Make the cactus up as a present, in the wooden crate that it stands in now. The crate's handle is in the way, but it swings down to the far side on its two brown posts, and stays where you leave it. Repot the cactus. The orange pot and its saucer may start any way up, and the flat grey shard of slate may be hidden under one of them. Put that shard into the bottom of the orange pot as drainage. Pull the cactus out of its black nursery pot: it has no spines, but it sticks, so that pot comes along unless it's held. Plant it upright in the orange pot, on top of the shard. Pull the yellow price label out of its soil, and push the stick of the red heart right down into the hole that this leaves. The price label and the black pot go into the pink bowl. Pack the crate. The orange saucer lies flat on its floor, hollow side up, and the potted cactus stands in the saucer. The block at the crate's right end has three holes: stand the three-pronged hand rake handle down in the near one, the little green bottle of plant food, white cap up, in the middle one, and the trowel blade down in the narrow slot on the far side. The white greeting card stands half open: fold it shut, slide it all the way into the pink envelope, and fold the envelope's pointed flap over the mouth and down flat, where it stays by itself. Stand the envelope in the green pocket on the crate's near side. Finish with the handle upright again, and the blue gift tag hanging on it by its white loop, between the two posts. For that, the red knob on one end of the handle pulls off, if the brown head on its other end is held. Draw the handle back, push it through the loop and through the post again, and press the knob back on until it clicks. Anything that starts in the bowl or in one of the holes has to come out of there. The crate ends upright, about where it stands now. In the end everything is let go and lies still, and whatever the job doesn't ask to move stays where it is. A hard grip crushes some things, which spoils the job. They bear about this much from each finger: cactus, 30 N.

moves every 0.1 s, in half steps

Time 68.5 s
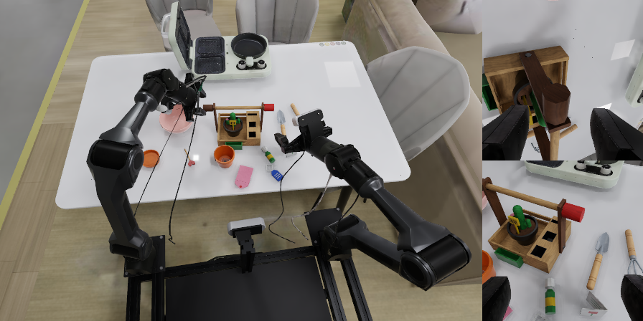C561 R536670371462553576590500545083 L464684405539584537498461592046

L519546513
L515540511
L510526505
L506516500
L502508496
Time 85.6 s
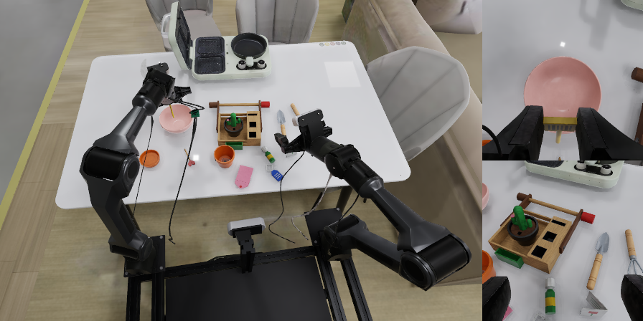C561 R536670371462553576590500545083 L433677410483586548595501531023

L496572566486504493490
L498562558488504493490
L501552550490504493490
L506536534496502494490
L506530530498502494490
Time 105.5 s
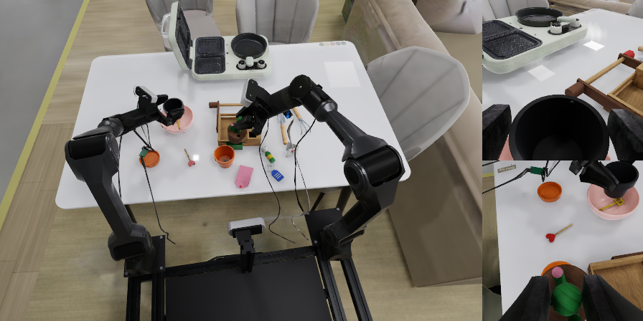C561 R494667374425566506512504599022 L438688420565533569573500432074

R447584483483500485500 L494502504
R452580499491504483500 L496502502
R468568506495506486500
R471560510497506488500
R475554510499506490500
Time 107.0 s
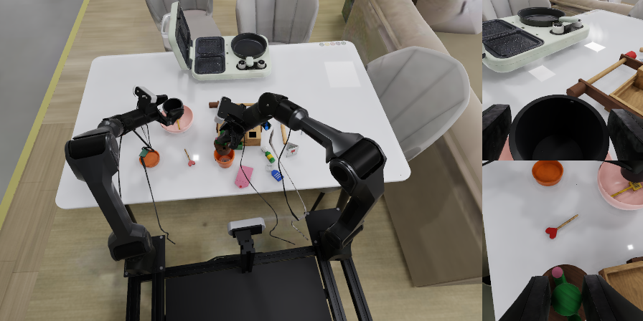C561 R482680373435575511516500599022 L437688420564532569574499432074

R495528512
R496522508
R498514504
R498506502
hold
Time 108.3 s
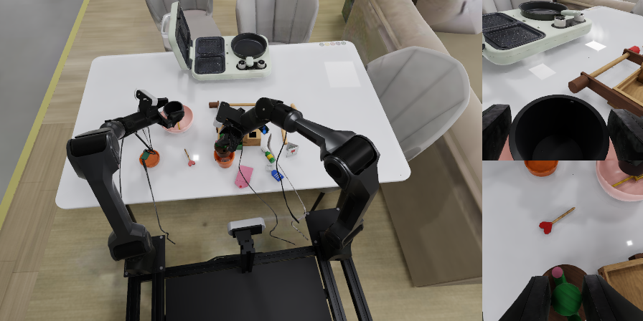C561 R481688375437577511518500598022 L437693420564533570574498433074

R500540496 L504534502
R498540496498498498500 L504532500
R498540496 L506532500502502502500
R498540496 L508526499
R500540496 L510520499
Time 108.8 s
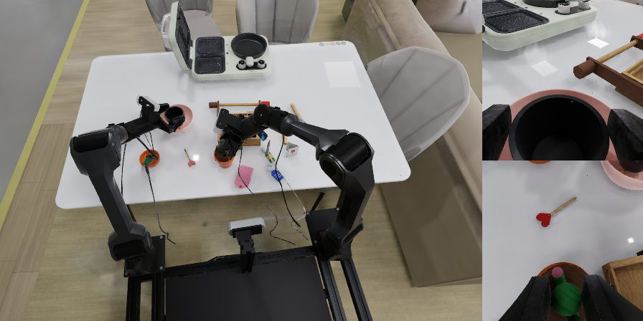C561 R481695375438578511518500598022 L436700421562534570575498434074

R500534496498500498500 L510512499
R500528494 L512508499502506502500
R500520494 L512502497502506502500
R503514492 L512498497502506500500
R503508492 L512498497504506500514
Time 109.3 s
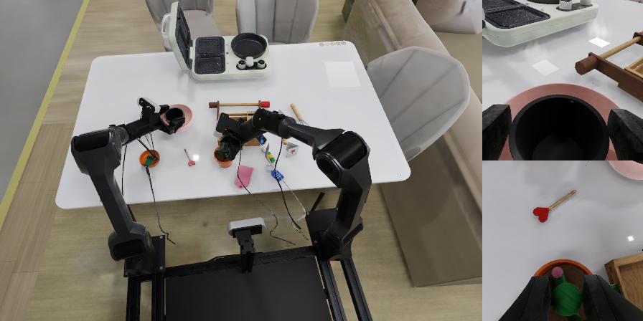C561 R481700375439578512519500598022 L436702421562535570575498434076

R503506492 L512498497504506500510
R503504492 L512498497502506502506
R503504492 L512494497
R503504492 L510494497
R502504494 L508494499
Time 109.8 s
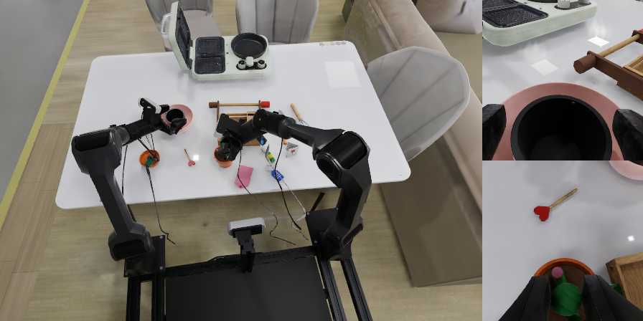C561 R481700375439578511518500598022 L436703421562535570575499434083

R500502494498498500514 L493490486
R500500496498498500512 L480484475
R500500496498498500507 L470470470502500500500
L460460469502496502500
L459456487505486508500
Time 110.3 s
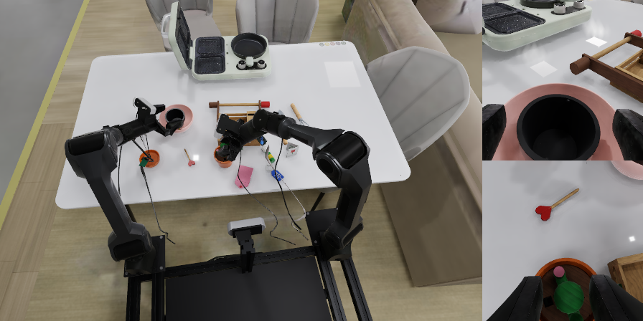C561 R481700374438578511518501598033 L433697417563534570574502433083

L462456504509478515500
L455472517509470523500
L446486527508462529500
R510486499 L440496526506458532494
R522472497 L439500520504458534494
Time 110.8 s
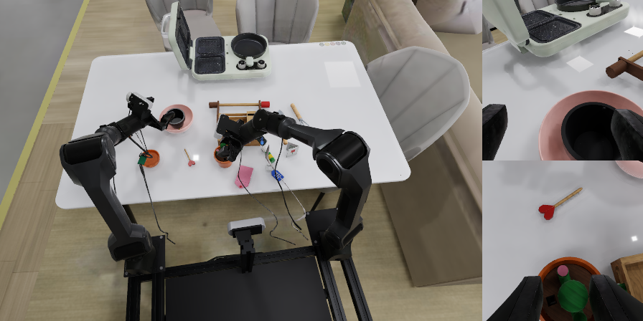C561 R481700373438578509516502599033 L425691420543537583583520448079

R538458494502506502500 L437502508498458534489
R554450497504512502500 L436506500494458534489
R570454498506526506500 L437512486486460533489
R580460499505536508500 L438516474482462533489
R558478504506530506500 L455516477485474523489
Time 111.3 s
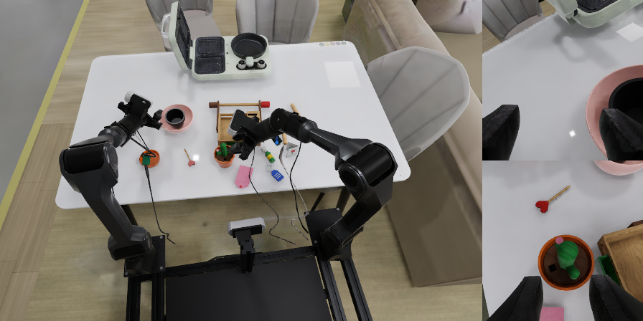C561 R493690371437576518527499596033 L413691419511547588587538469059

R558478510505534508500 L460522465481476521489
R565476510507540510500 L463528454475476522489
R555482512507534508500 L470524460477482519489
R559478514507538508500 L475530446471484518489
R569478514509542511500 L480538433465484518489
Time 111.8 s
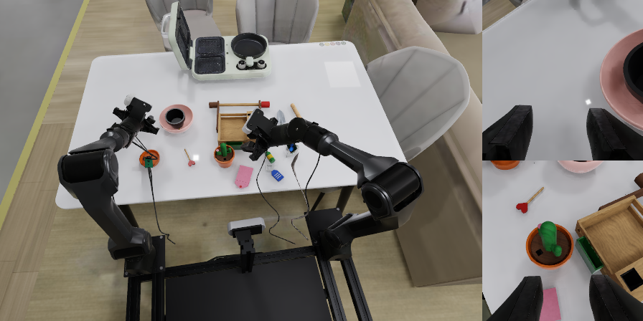C561 R503684370438570534546498589033 L407694411494558581586544475038

R557484516507536508500 L486534443469488514489
R559484518510534507500 L492538435465490512491
R565482518510536507500 L499542426461492510495
R563486518510534505500 L499542428463496510500
R563484520510536507500 L505544422459500507500
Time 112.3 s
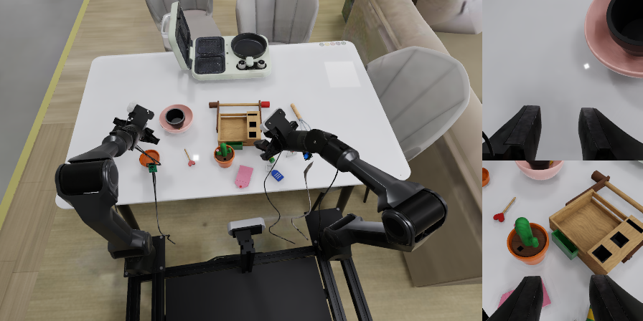C561 R514679369442564550564499577033 L407699399485572567586543472027

R565482520510538507500 L513546415458502505500
R563482520510536507500 L519544417458504503500
R563480522512538507500 L523544415458508499500
R561482522512534505500 L525542417460510499500
R555482523512532505500 L525542421462510500500
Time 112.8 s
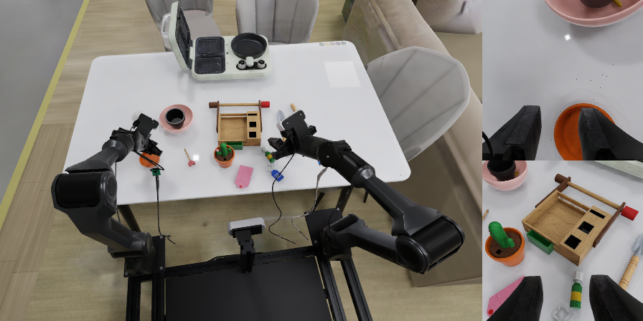C561 R526674367451560563579501561033 L413704386489585552586535462027

R545484525512526503500 L520538431466508500500
R536486526512522503500 L516536439470508500500
R530486528512518503500 L511532447472508500500
R526488528512516501500 L509532450474508500500
R520488527512514501500 L507530454476508500500
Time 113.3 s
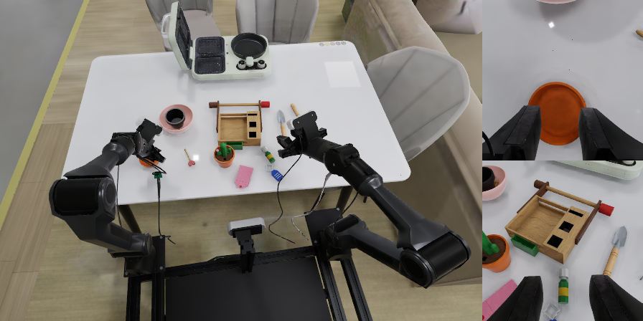C561 R532672367457558569586502552033 L417705379493590544586528456027

R518490527512512501500 L507530456476506500500
R514490527512510501500 L507530456476506502500
R514490527512510499500 L505530456476506502500
R514488527512510501500 L505530456478506503500
R510490527512508501500 L501530460478506503500
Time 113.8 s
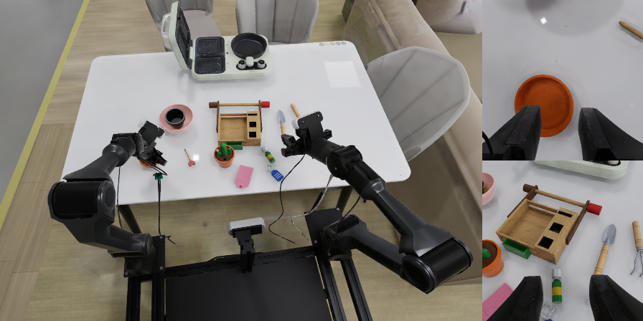C561 R535671367460556572589503546033 L419706376496591541585525454027

R504492526512504499500 L498530466480504503500
R502494526510502497500 L496530470482504503500
R500492528510502497500 L496528472482504503500
R500492528510502497500 L494528472482504505500
R500492526510502499500 L494528472482504505500
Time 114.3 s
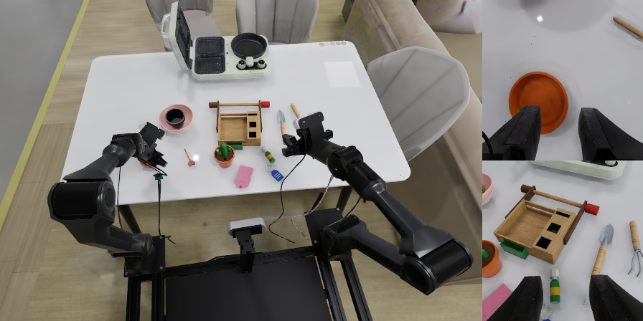C561 R536671368461556573589502546033 L420707374497592538585523452027

R498492524510502499500 L494524476486502505500
R497492520508502499500 L495520484490502503500
R497494512 L497514490492500501500
R496496506 L498506496
R496494502
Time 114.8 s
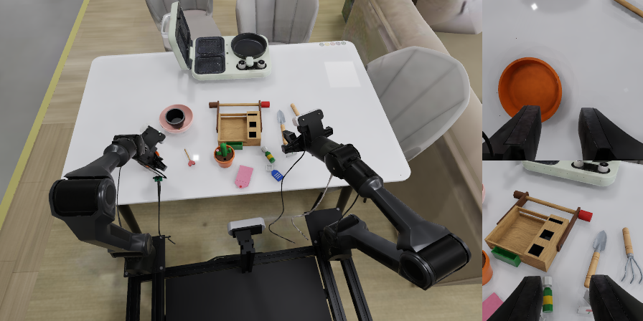C561 R536671371463554576590500544033 L419710371496594533584521450027

R496496500
R498496500
hold
hold
hold
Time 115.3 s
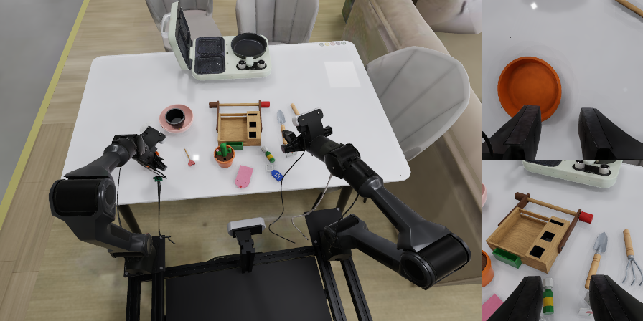C561 R536670371463553576590500544033 L419710371496594532584521450027

hold
hold
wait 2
L499518508
L499534516
L499532516
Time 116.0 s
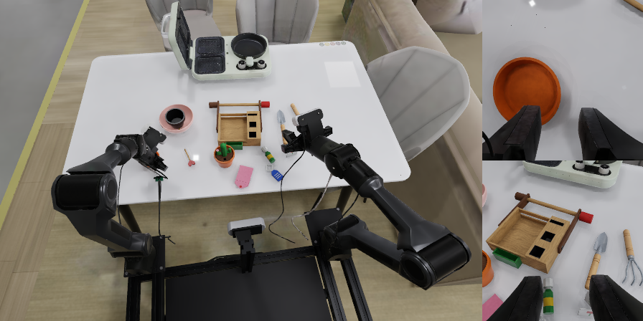C561 R536670371463553576590500544033 L419713372496595531584520450027

L499528518
L499524516506500500500
L499524514506500500500
L499522512
L501520508
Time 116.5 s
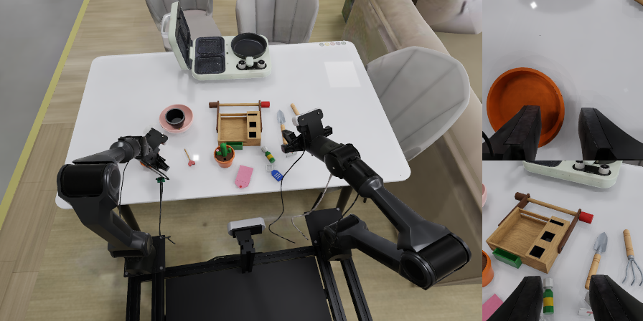C561 R536670371463553576590500544033 L419718375495595532584521450027

L502518506
L500516506
L502516504
L502512504
L502508502
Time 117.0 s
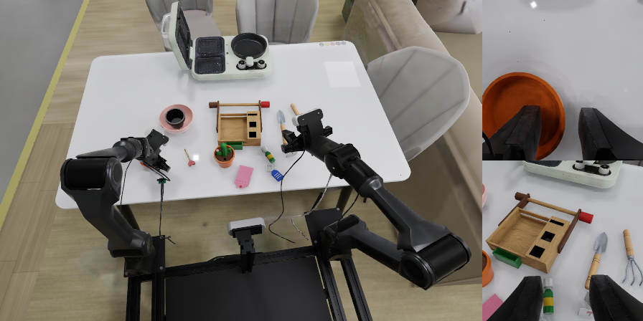C561 R536670371463553576590500544033 L419721376495595532584521451027

hold
hold
hold
L502502498
L502502496
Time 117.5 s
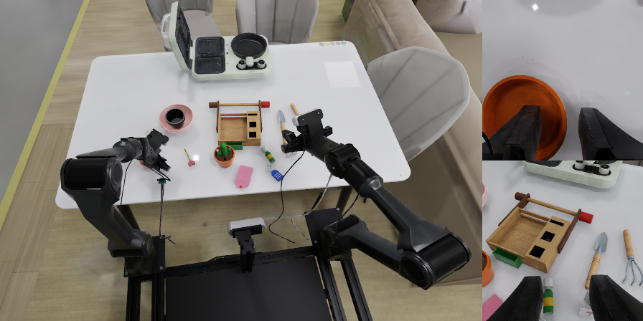C561 R536670371463553576590500544033 L419721377495594533584522451027

L500502496
L500502496
L500502496
L500502496
L500502496
